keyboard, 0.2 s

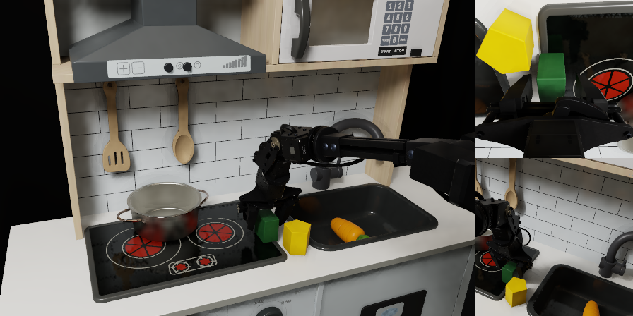R 56 365 609, -11 94 31, -94 0 -34, 47. Camera 467, 1 39 92, 100 -3 0

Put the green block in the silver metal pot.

> x1
